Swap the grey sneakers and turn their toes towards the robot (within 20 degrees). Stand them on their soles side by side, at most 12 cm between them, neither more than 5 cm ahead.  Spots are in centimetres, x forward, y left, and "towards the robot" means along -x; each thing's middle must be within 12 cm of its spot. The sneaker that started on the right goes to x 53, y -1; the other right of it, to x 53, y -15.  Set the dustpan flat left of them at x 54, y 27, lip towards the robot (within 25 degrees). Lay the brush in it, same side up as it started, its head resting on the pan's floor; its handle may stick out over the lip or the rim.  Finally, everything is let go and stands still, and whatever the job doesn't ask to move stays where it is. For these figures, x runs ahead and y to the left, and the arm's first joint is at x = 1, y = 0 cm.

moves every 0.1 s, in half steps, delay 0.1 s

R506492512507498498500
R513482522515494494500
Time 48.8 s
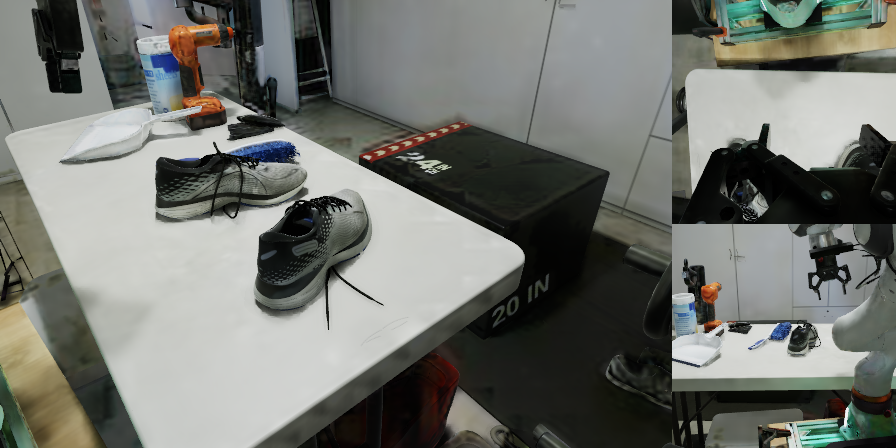C534 R415548391496596473439520576088e345477315

R529458552524492491500
R541434576531488488500
R551412596536488489500
R556400609536488489500
R557400615537488490500
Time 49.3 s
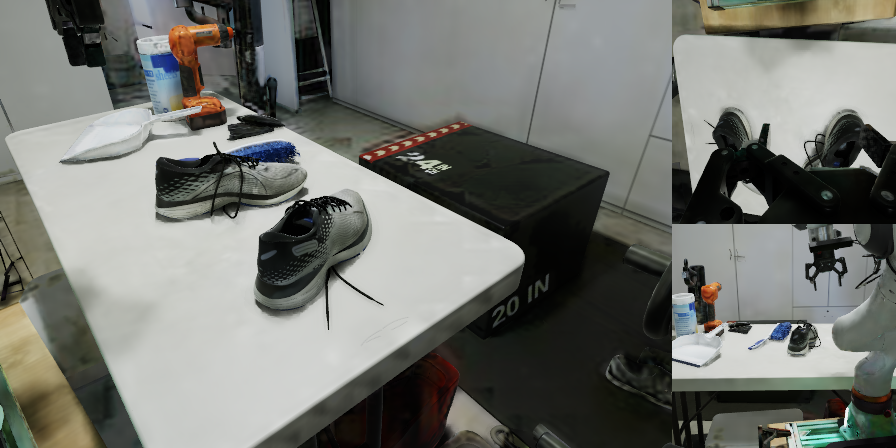C534 R421540401506599487436514576088e346477315

R557404618536488492500
R547424598532490494500
R537442578528492496500
R520464550520494500500
R508478529512494501500
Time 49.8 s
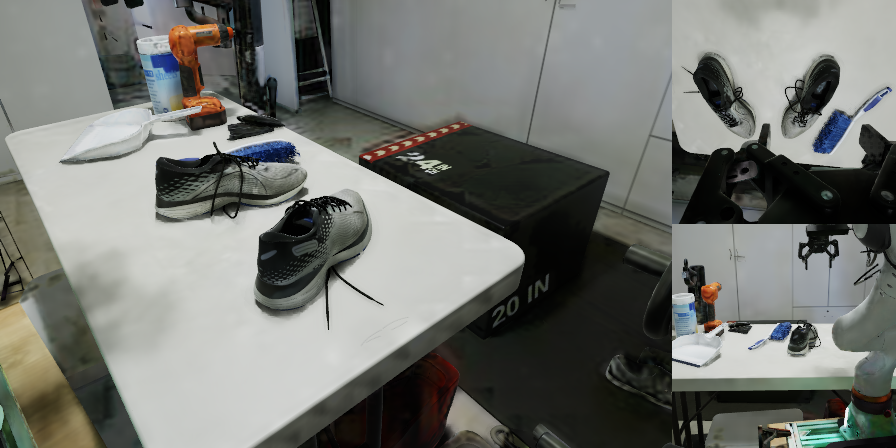C534 R430526417514599507433504575088e349475317

R501486518509494502500
R499490514506496502500
R498490513505496504500
R499492512505496504500
R500492510
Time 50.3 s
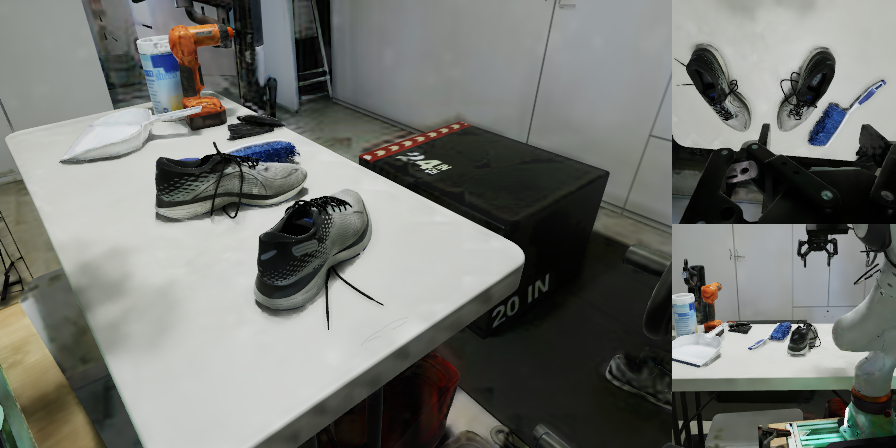C534 R431525419513599510432501574088e350475317

R502494507
R501496506
hold
hold
hold
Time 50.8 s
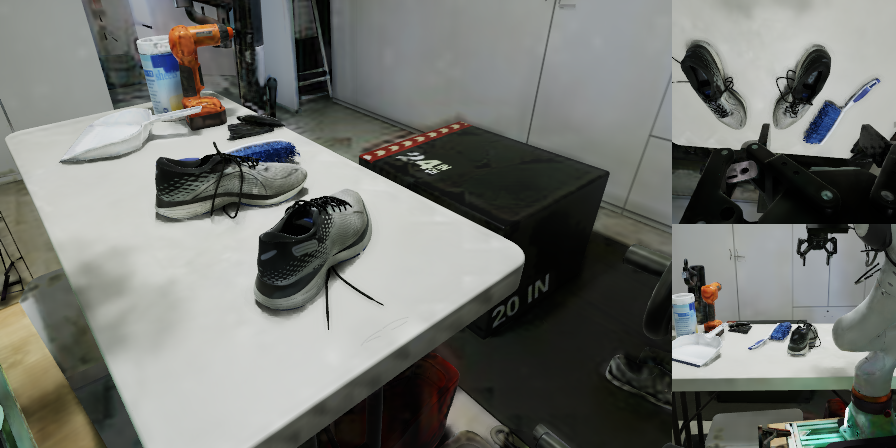C534 R431524420512598512431500573088e351475318

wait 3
R502510507497506500500
R506520515496510502500
R512538534496516502500
R519554552495520504500
R523564562495520504500
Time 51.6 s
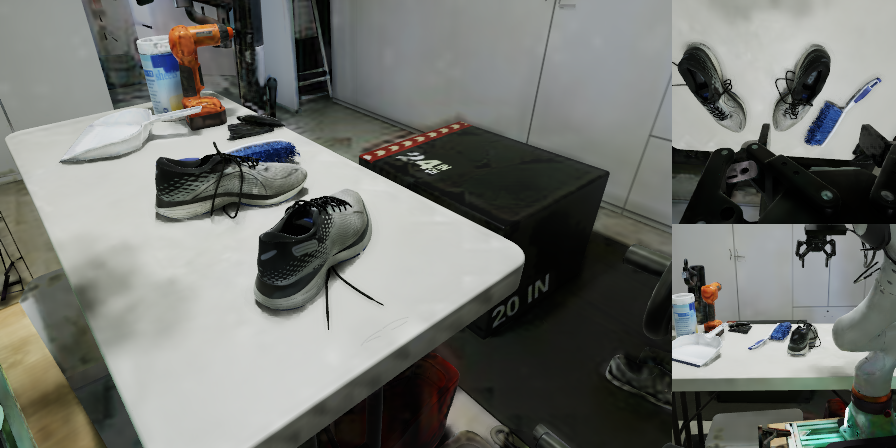C534 R432527423511599511434499575088e353474320

R528570566495520504500
R534570565495520504500
R535568564493520502500
R534568558494522501500
R533570552494522501500
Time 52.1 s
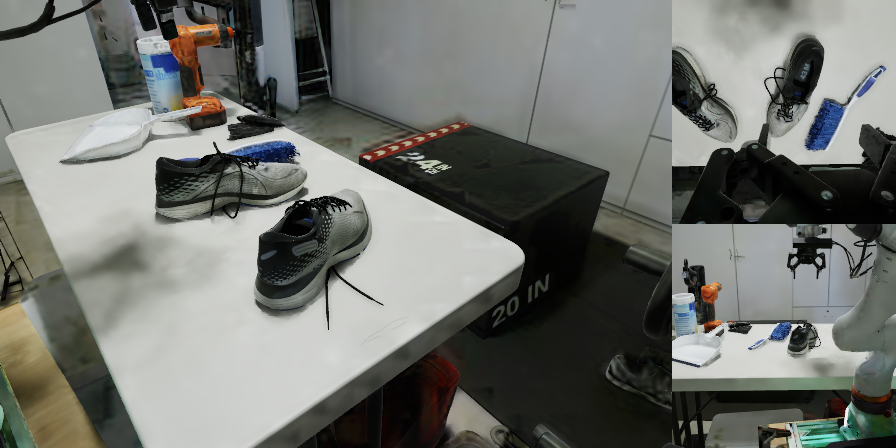C534 R435541436507599508442498581088e362471331

R528578536493524500500
R524584521492524501500
R521588506492526501500
R518592496493526500500
R516592489493526500500
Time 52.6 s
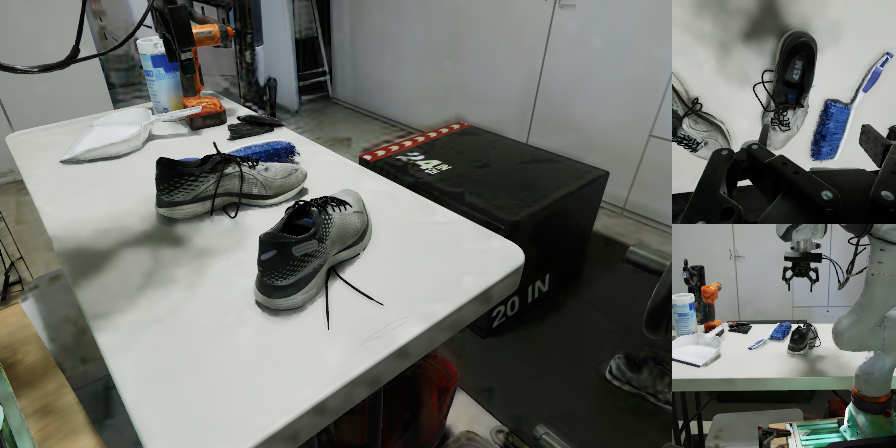C534 R437555442503600505452497588088e370471339

R511588486494522498500
R509570484492518497500
R508560483494516495500
R508548483495516496500
R508542483496514495500
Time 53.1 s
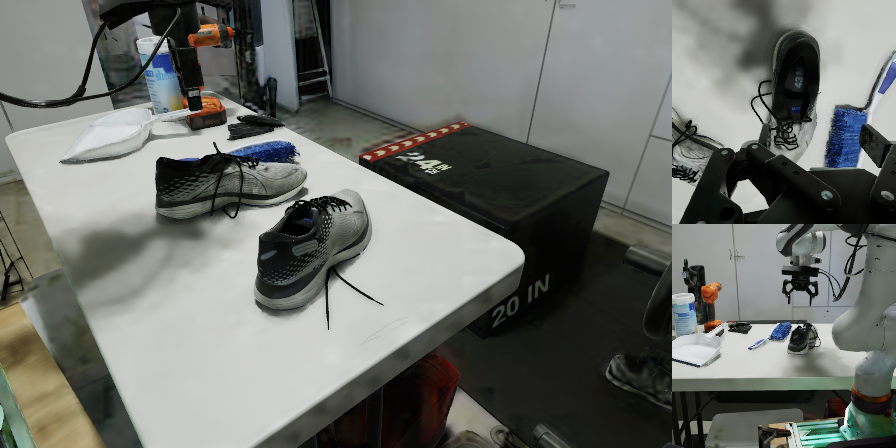C534 R438569443500600503462498592088e374471344

R508536483496512495500
R506532482496510495500
R506526482496510495500
R505526484495510496500
R505526484495512496500
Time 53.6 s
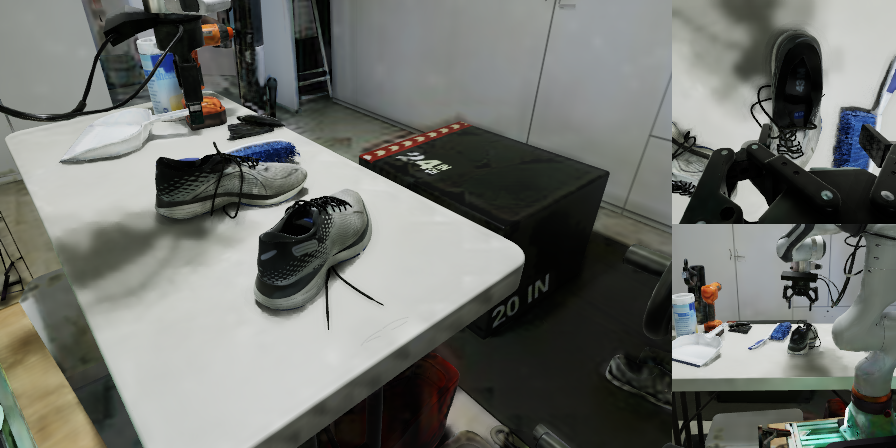C534 R438574443499600502466498594088e376472345

R506526485495512496500
R506522485495510496500
R506516485496508495500
R506510485496506495500
R505506486498506493500
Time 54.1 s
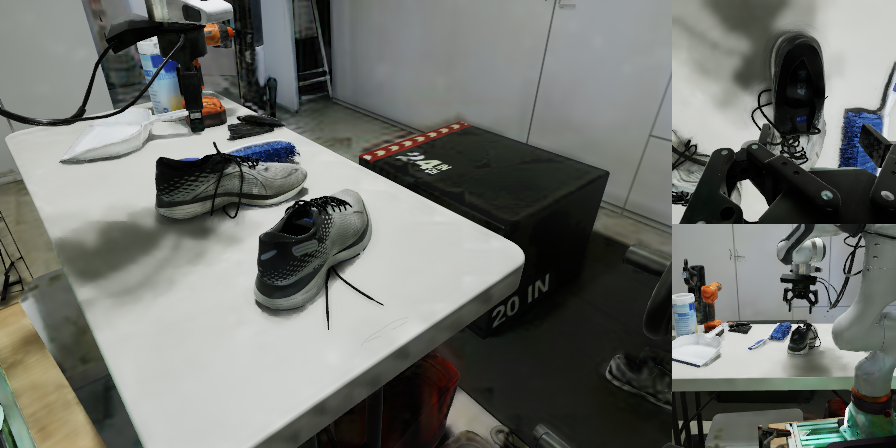C534 R438577442497600501470498595088e378472347

R505506486498504493500
R505506486498504493500
R505504484496502495500
R504502485
R501498488
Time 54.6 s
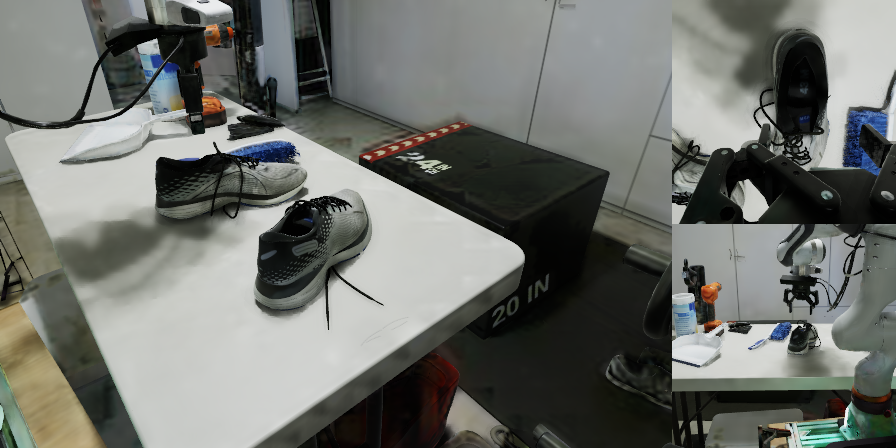C534 R439578442499600500472500596088e377472347

R500496493
R498496496
R498496499
hold
hold
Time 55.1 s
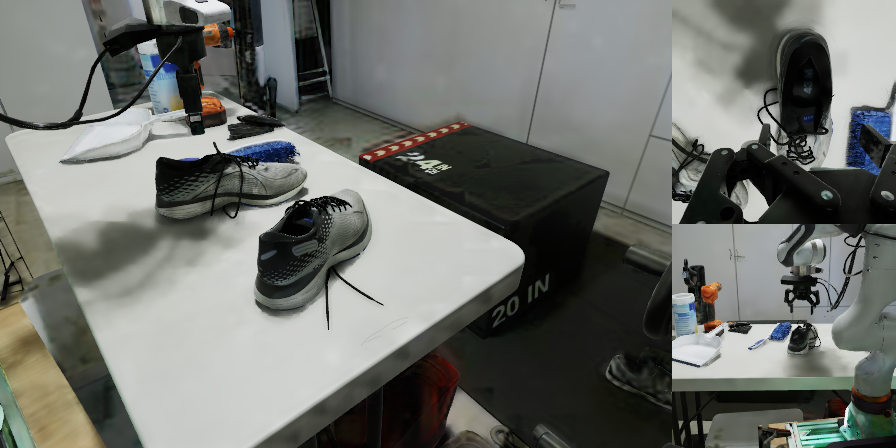C534 R439578441500600500472500596088e377472346

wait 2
R502508504
R503516510
R503538510
R503558510500502500500
R501578508
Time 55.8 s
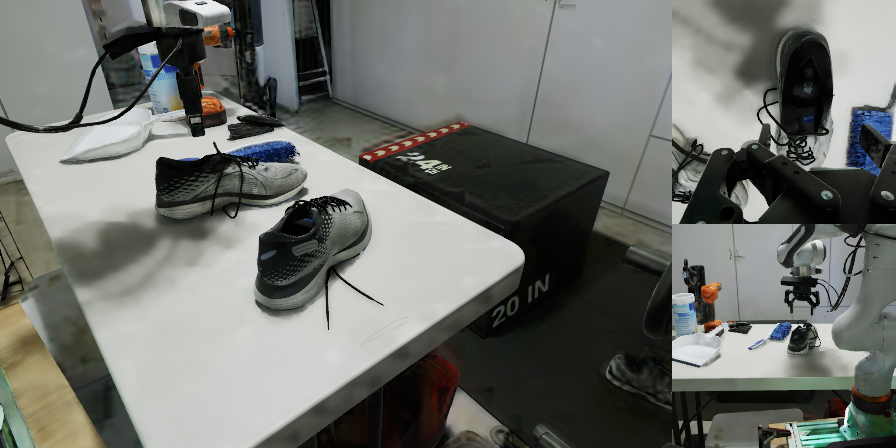C534 R439579441501600500472500596088e377472347

R501590508
R501590508
R501588508
R501574508
R501564508
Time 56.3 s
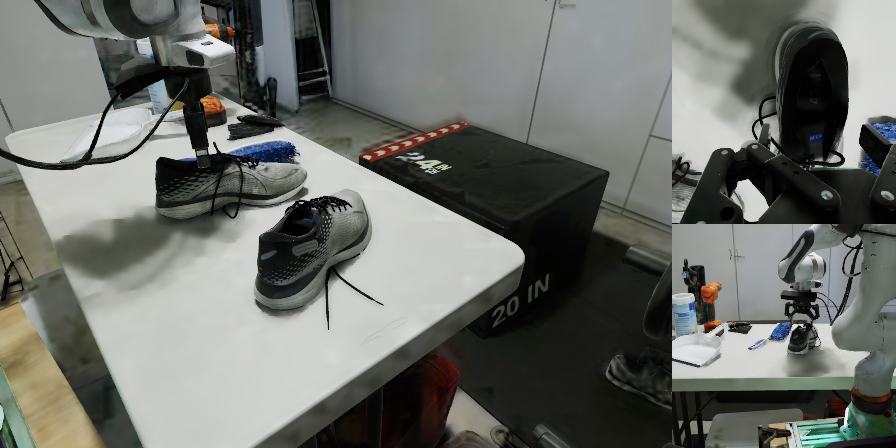C534 R439594440501600500473500596088e382473351

R503546510
R503534510
R501520508
R501512508
R501508508
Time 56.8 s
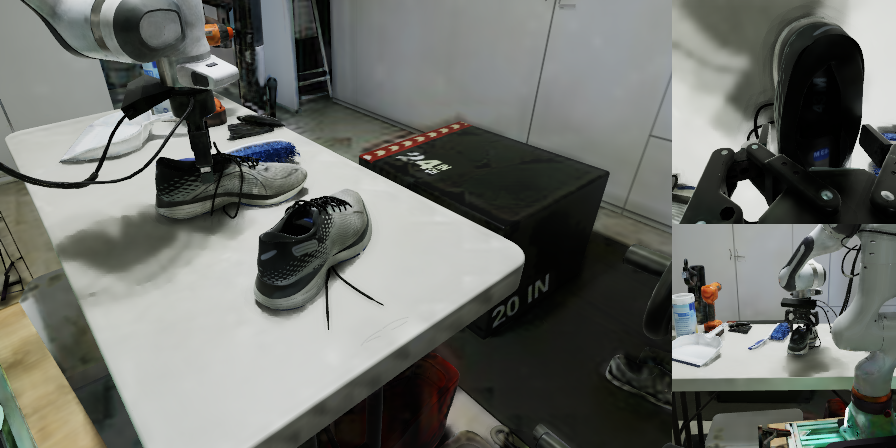C534 R439601441501600500473500596088e385474354

R501508508
R500508507500500503460
R500510507500500503460
R501508506500500503460
R502508504499500502460
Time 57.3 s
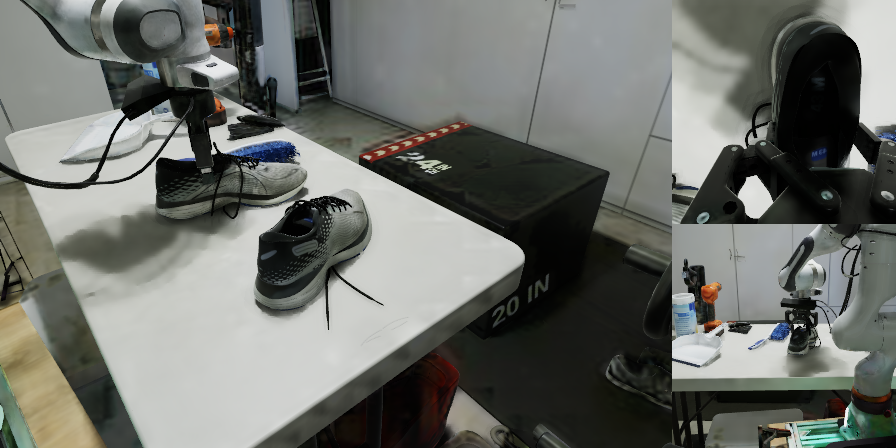C534 R439601441501600500472500596078e385474354

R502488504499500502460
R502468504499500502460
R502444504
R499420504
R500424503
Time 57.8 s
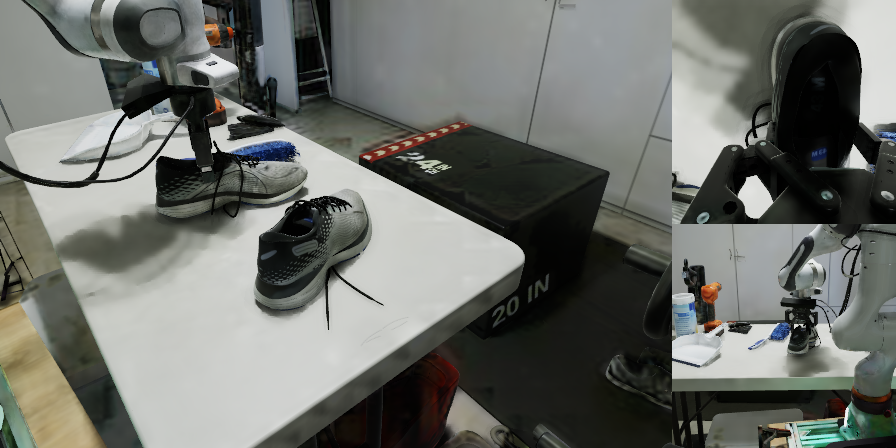C534 R439599441501600500472500596078e385474353

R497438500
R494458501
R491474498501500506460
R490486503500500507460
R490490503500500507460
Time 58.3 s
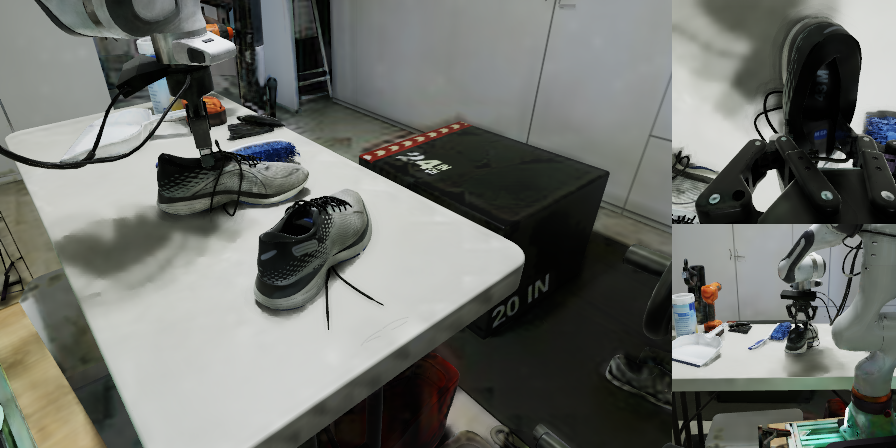C534 R440592441503600500473501596045e382473351

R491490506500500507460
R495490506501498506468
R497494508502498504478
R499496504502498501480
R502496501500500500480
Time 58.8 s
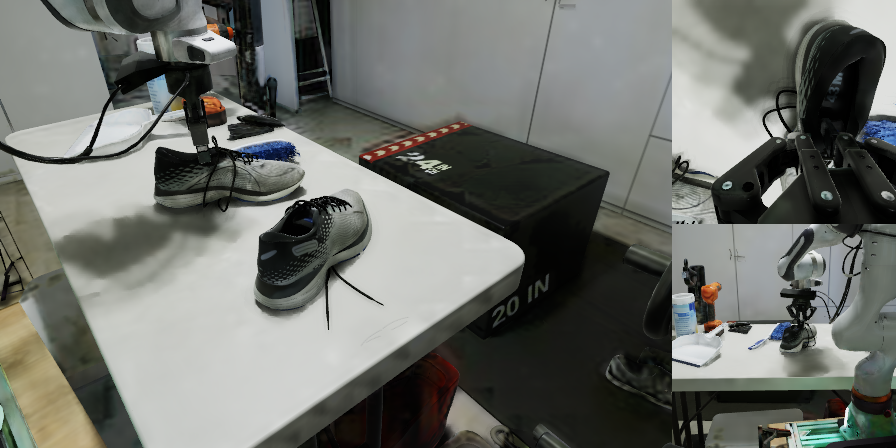C534 R439591441500600500473500596020e381473350

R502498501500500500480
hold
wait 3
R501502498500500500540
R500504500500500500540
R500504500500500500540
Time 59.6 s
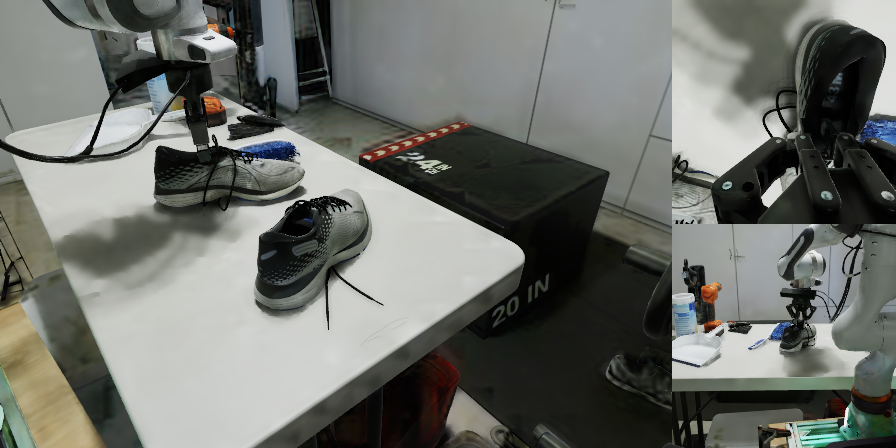C534 R439591442500600500473500596024e382473350

R500506497498500499540
R498508496498500499540
R498508496498500499540
R499498494498500499530
R499484494498500499521
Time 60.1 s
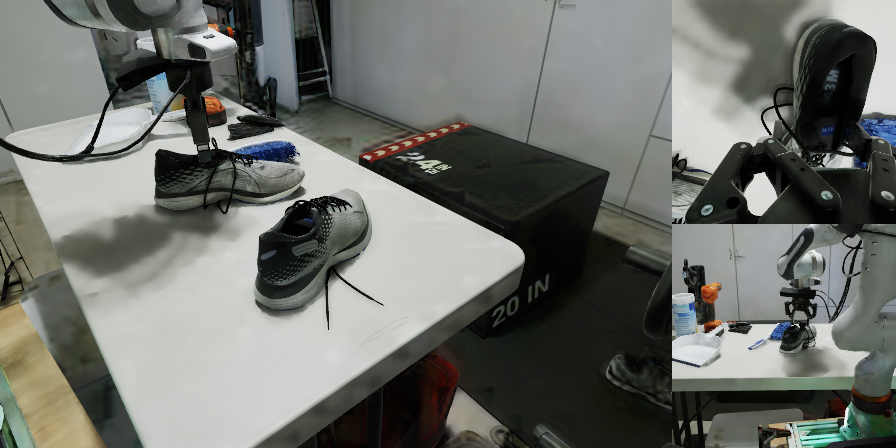C534 R439590442500600501473499596072e381473350

R500458497498502499511
R500432500
R494424511500506500500
R488426519501510498500
R486448522501512498500
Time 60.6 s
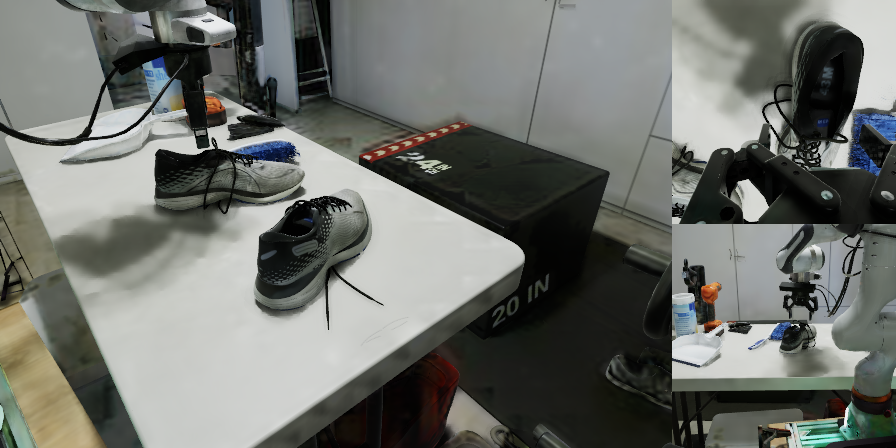C534 R439583443500600500473500596089e380473349

R484470521500514500500
R488488513500512500500
R492494507500510500500
R496498505500506500500
R498498503
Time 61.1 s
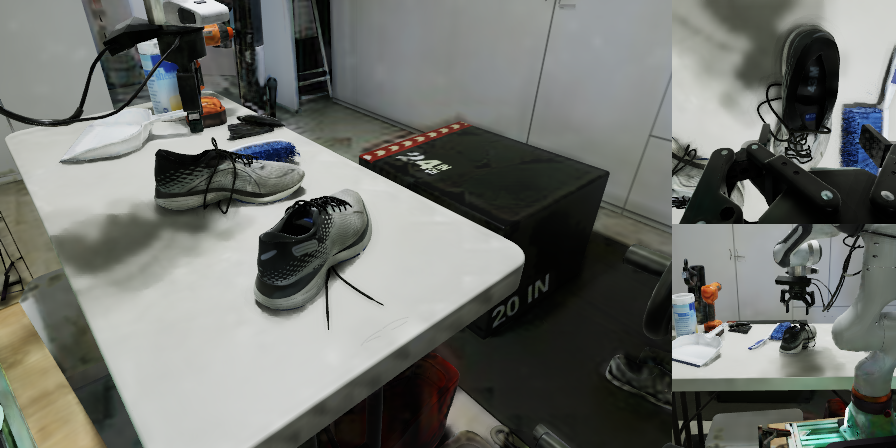C534 R437579446500600500477500597089e379472349

R498498503
R498498503
R498498503
R498498503
hold
hold
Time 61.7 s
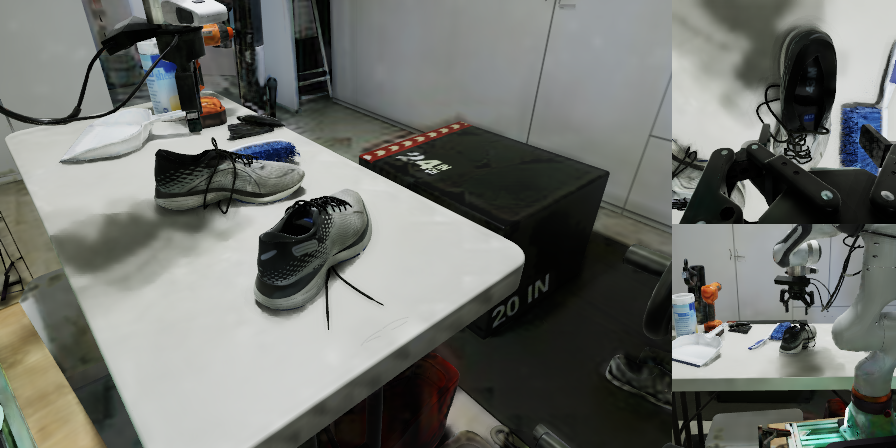C534 R437578446500600500479500598089e379472349

hold
hold
hold
hold
hold
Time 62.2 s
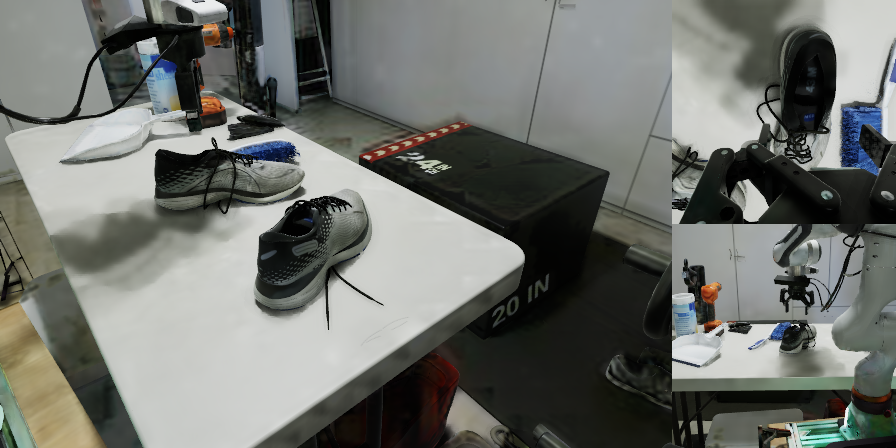C534 R437578446500600500479500598089e379472349

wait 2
R498508506500506500500
R499516512500510500500
R499538512500514500500
R502556511500516500500
R506576509501512498500
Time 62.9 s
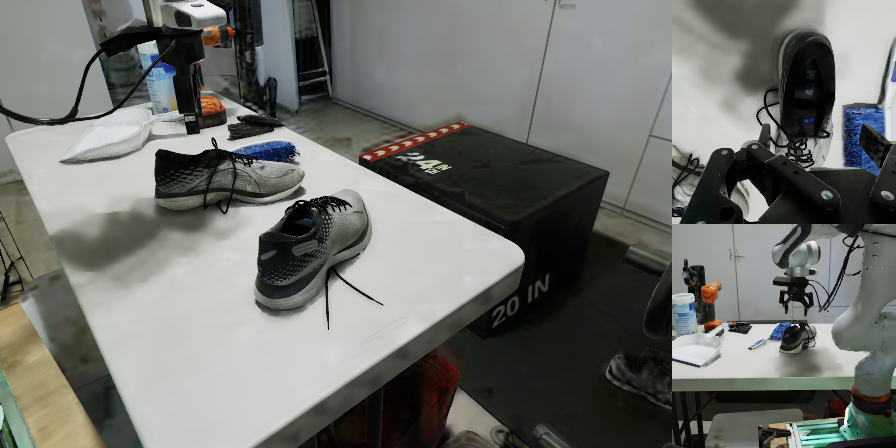C534 R436581446499600499484501599089e380473350

R507584508502506497500
R508570503502502494500
R508562499502500494500
R507552498502500491500
R508546496502500491500
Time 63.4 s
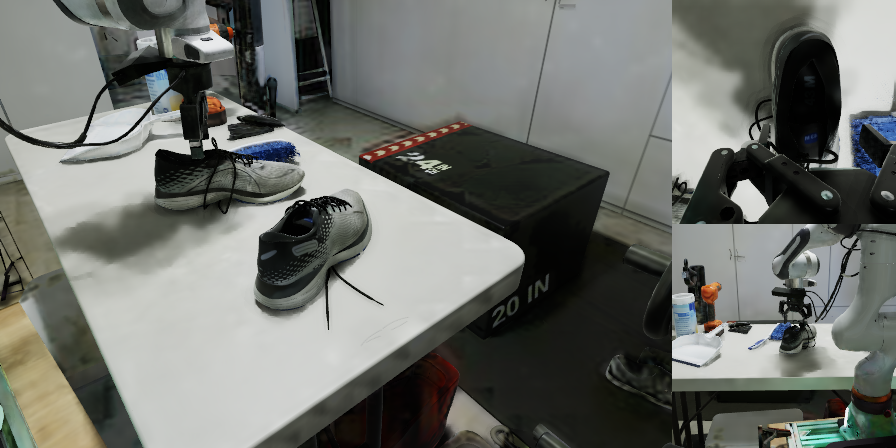C534 R436592448496600499488501599089e385475355

R508540496502500491500
R506536495502498491500
R508530496502498491500
R506528495503498490500
R506528495503498490500
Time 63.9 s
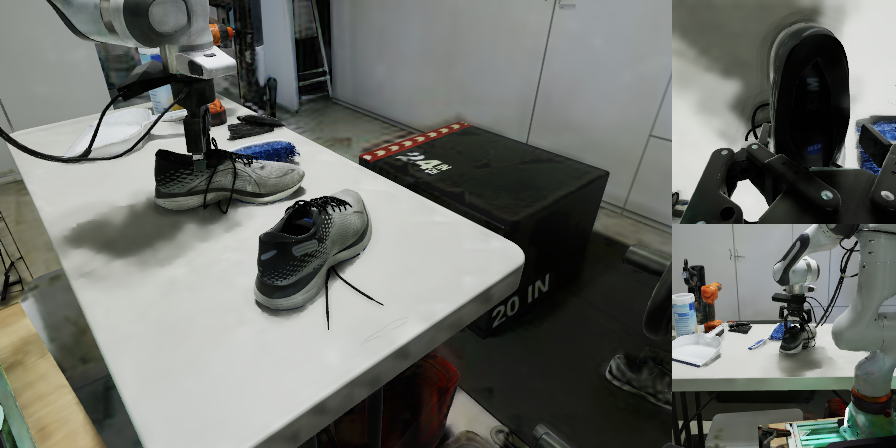C534 R436598448496600499488501599089e388476357

R506524495502498491500
R504524495502498491500
R505524496502498491500
R505520496502498491500
R505516496503498492500
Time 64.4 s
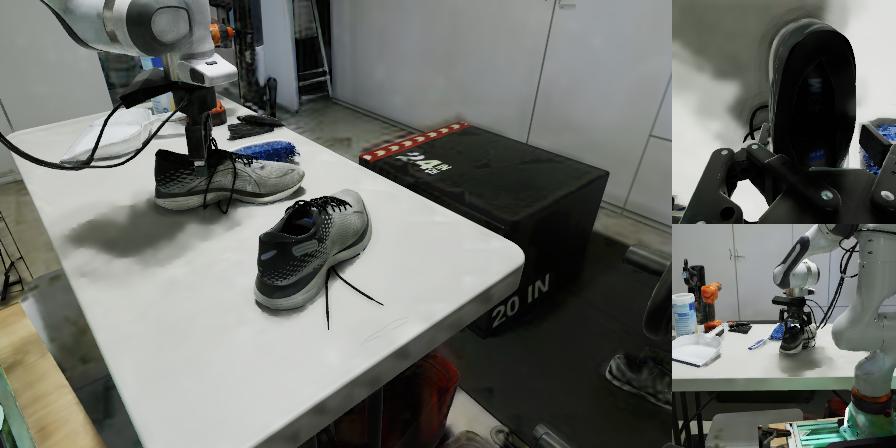C534 R436601448496600499488501599089e389476358

R505510496503498492500
R505508496503498492500
R505508494502498491500
R505508494502498491500
R502506494502500491500
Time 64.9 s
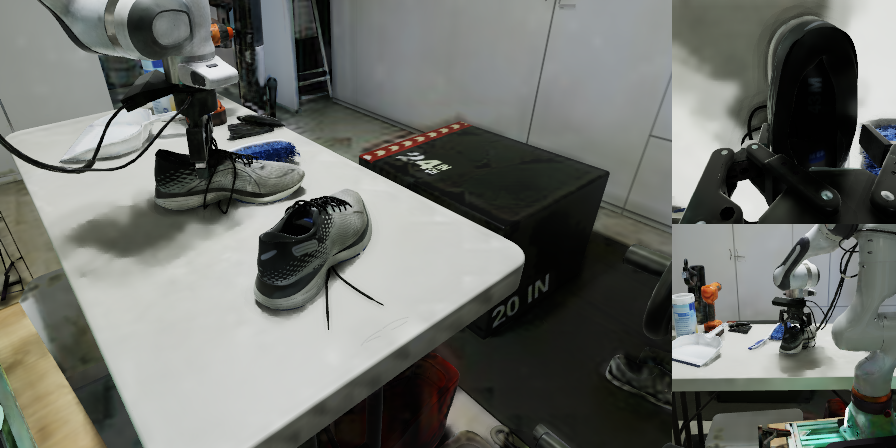C534 R437602448497600499488501599089e389477358

R499502494
R498498496
R497494498
R498492499
R500492497
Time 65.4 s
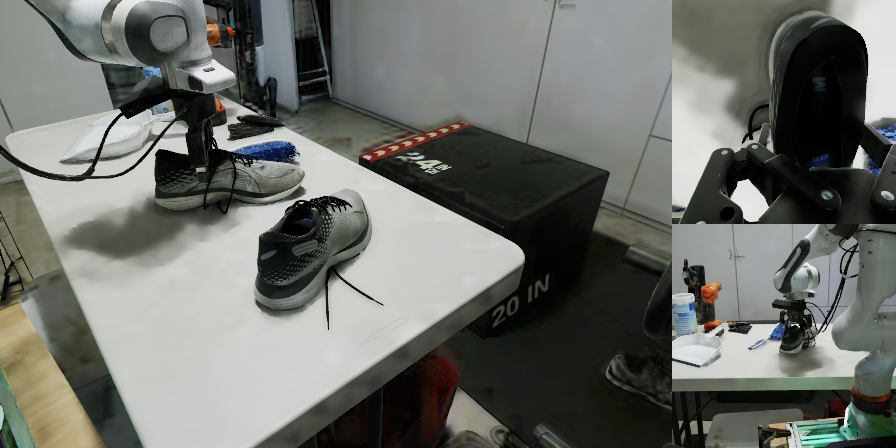C534 R437604448500600500488500599089e389476358

R500496497
hold
hold
hold
hold
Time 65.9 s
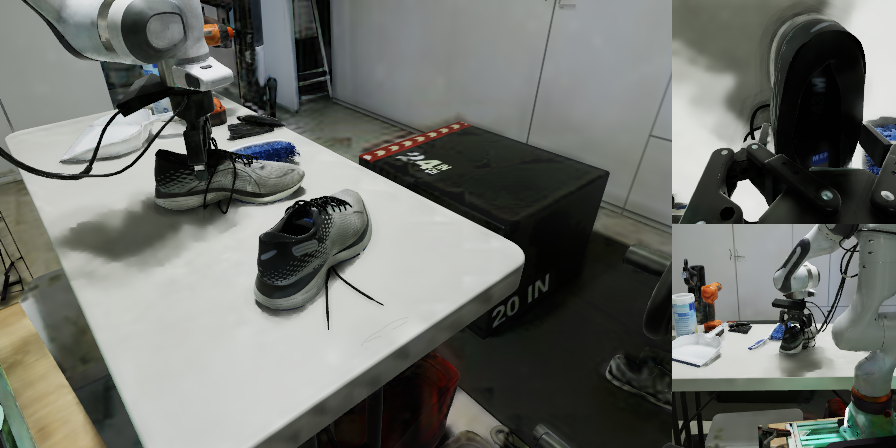C534 R437603447501600500488500599089e388476357

hold
hold
hold
R502502501500500503460
R502502501500500503460
R502502501500500503460
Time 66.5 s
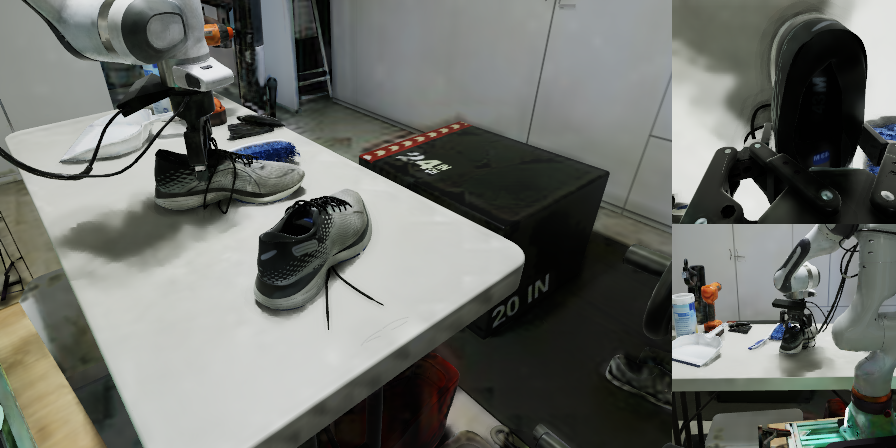C534 R437603447501600500488500599083e388476357

R500504500499500502460
R500504500499500502460
R500504500499500502460
R500482500
R500462500
R500438500
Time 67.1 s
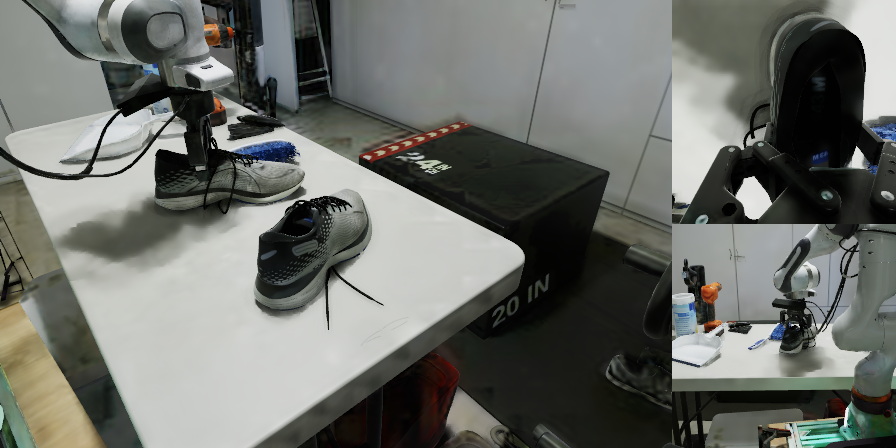C534 R437603447501600500488500599081e388476357

R499416502
R499420504
R498436506
R496456505
R495470504
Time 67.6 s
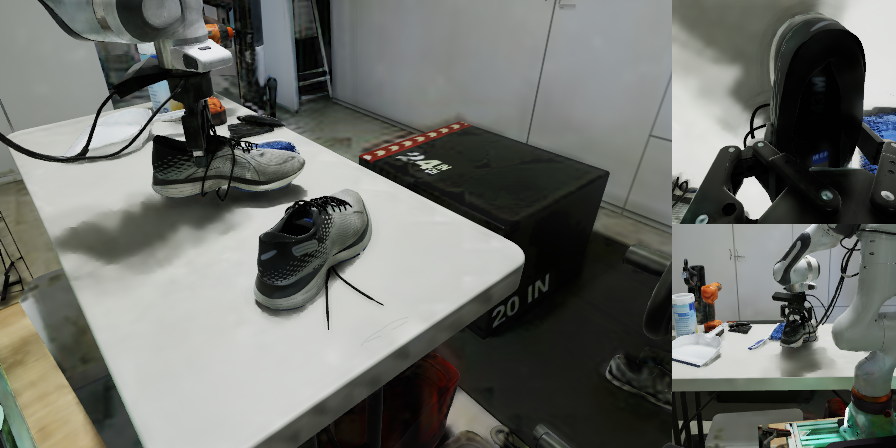C534 R437595447501600499489501599081e385475355

R494476505
R495476506
R496478505
R499482504
R499488502
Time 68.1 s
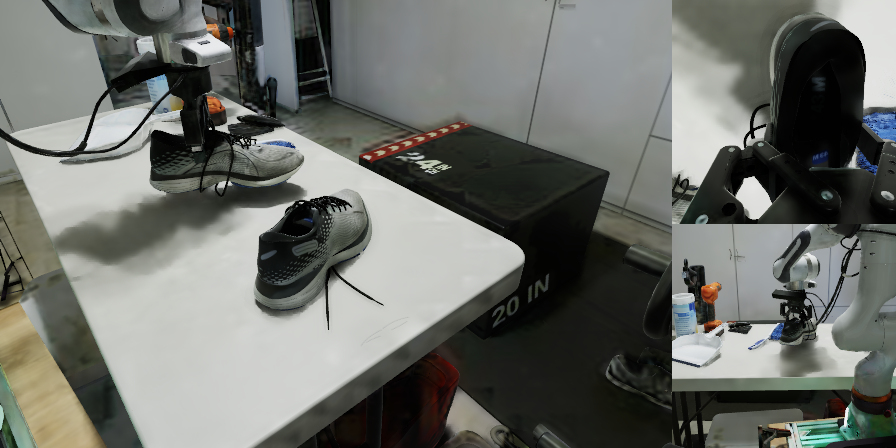C534 R437593447500600499488501599081e384474354

R499496502
hold
R499504502
R499504502
R491502498
R484500495
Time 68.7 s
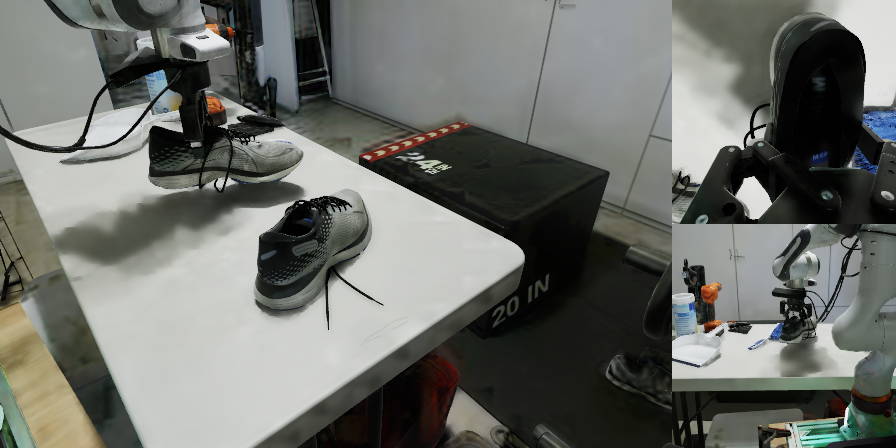C534 R437591447500600500488500599081e383474353

R462500484
R444500475
R426500462
R414500455
R412498451
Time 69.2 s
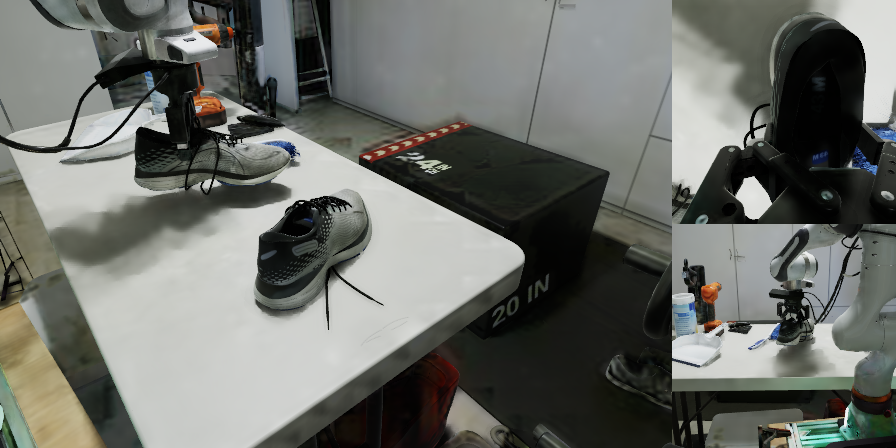C534 R429592446498600499486501599081e380473352

R414498451504504495490
R440498460504504495490
R455508466505504494490
R465516474505506494490
R476518482505506494490
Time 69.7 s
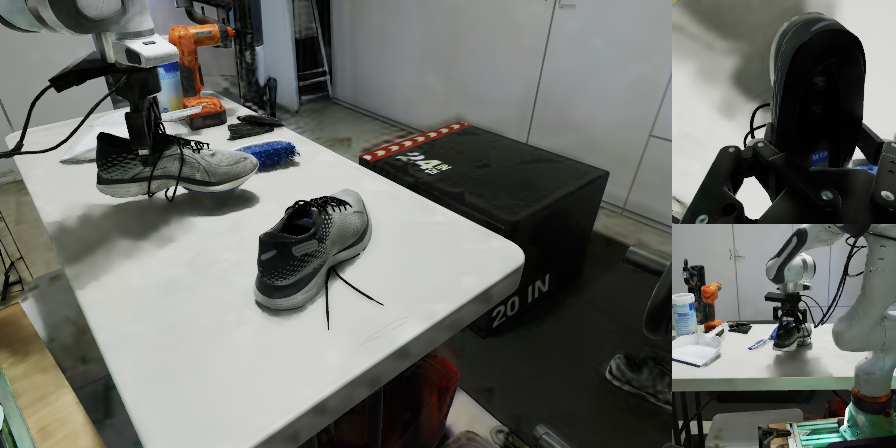C534 R415592440497600498485502599081e372471345

R486528489505506494490
R495530496506506495490
R498532499506506495490
R502532501505504496490
R500532503505504496490
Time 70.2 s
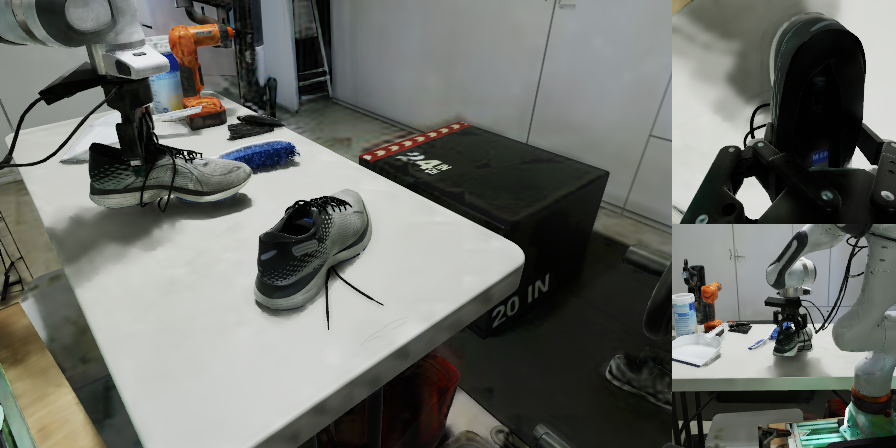C534 R413595437498600498485502599081e371471344

R501528506505504496490
R501528508504504495490
R501528508504504495490
R501530508504504495490
R504526505504504495490
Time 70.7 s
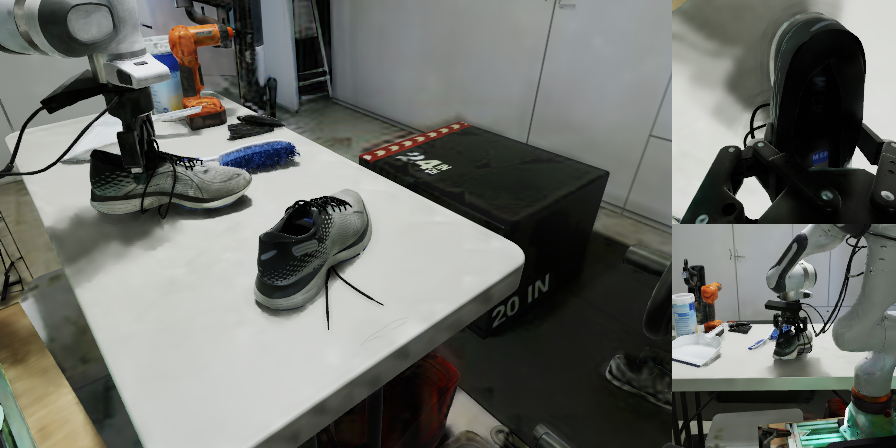C534 R412598437498600498486501599081e372471345

R504520505504504495490
R506516505504504495490
R506512505504504495490
R506510505505504494490
R506510505505504494490
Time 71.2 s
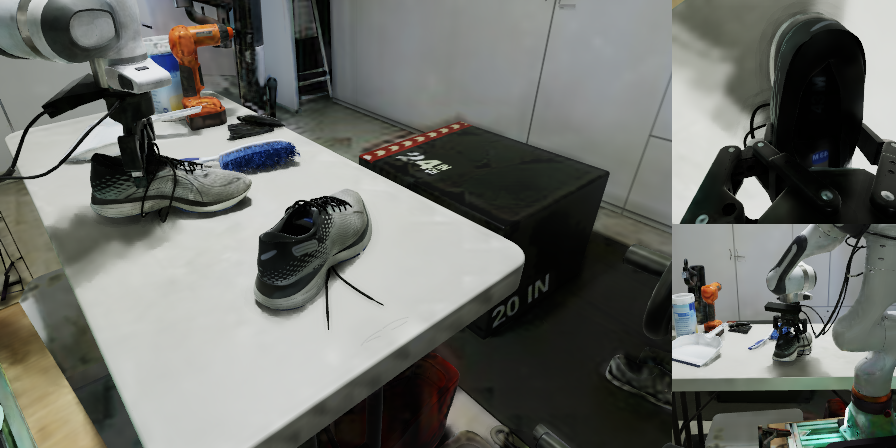C534 R412600438497600499486501599081e372472346

R505510504502502494490
R503508500
R502504501
hold
hold
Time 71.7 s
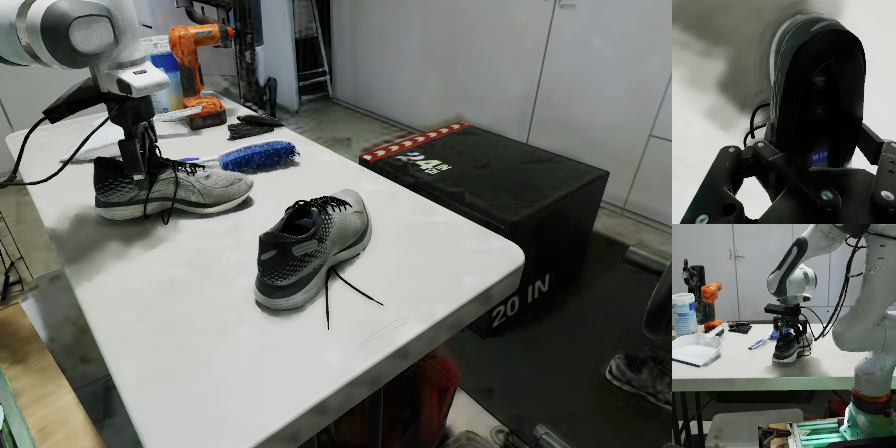C534 R413601438500600500488500599081e373472346

hold
hold
hold
R500498500500500500514
R500498500500500500507
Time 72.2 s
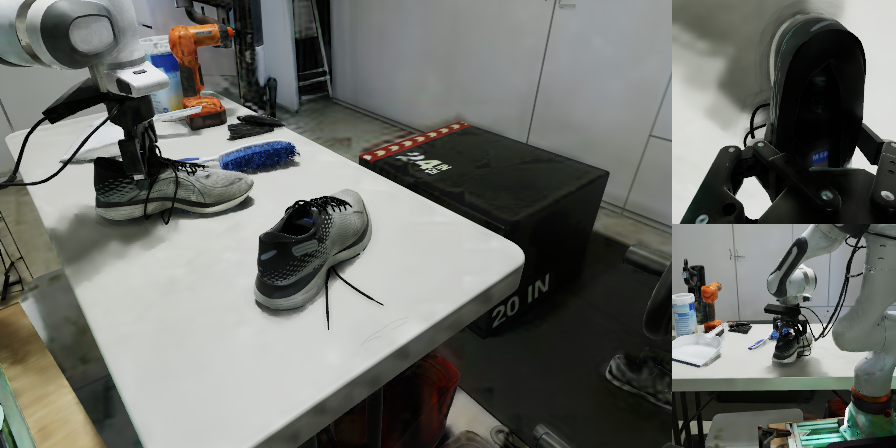C534 R413601438500600500487500599081e373472346

R500498500500500500507
hold
R500484497
R500468497
R500426497499502502500
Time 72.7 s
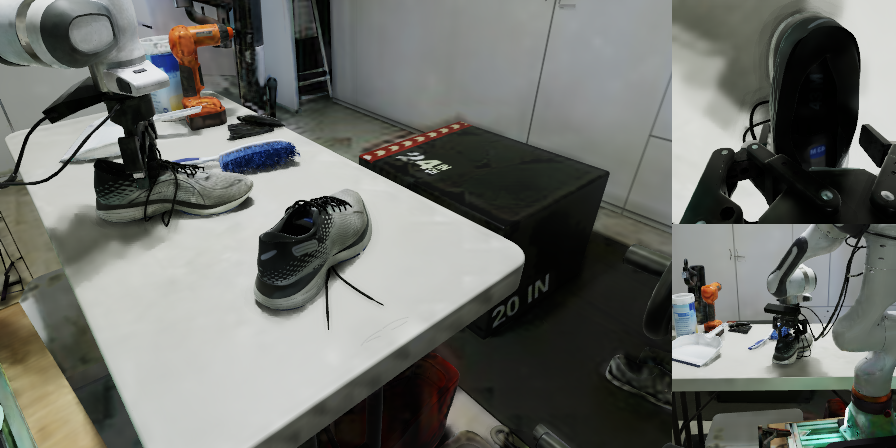C534 R413601439501600501487499599088e372471346

R499388492498504503500
R507376480498522503500
R515380474498538506500
R528418459500548507500
R540452450498554509500
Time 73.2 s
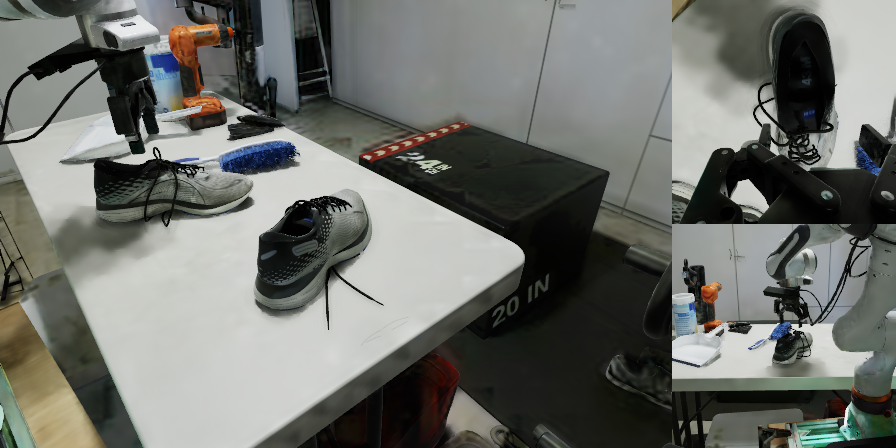C534 R416582438504600501498499600088e366471339

R550482443500556510500
R554498441500558510500
R555506439500558510500
R552508437500558510500
R551508436500558510500
